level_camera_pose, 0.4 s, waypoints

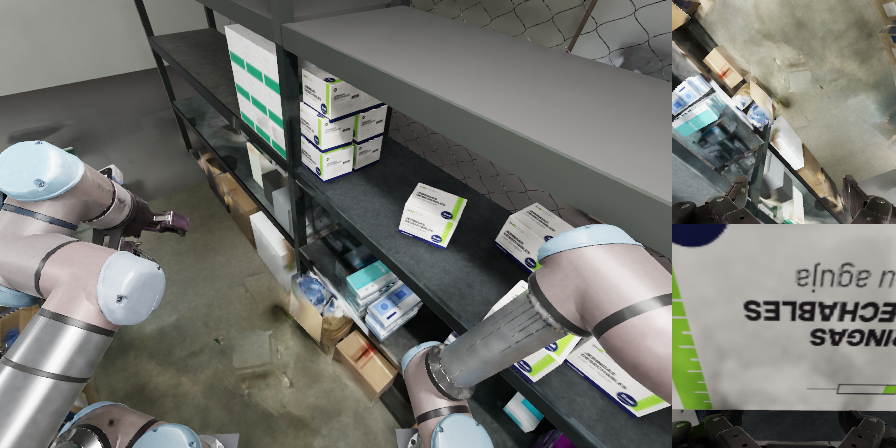R 899 793 390, 37 88 29, -61 -1 79, 88. L -356 506 456, 0 87 49, -100 2 -4, 87. Camera 931, 2 72 70, 100 -3 0
R725698348537588529439499579088 L411627364500587549400502496087

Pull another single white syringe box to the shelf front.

R718698342537588528440499580088
